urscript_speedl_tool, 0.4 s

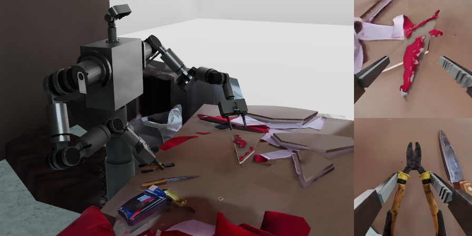R -80 820 1607, 62 76 18, 27 0 -96, 51. L 327 748 1911, 21 76 -61, -95 0 -32, 78. Camera 863, 0 34 94, 100 0 0

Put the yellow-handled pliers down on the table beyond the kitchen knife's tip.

speedl(in_tool([0.161, 0.097, 0.068, 0.00, 0.00, 0.00]), a=5) # right
rq_move(218) # right
speedl(in_tool([0.000, 0.000, 0.000, 0.00, 0.00, 0.00]), a=5) # left
rq_move(0) # left
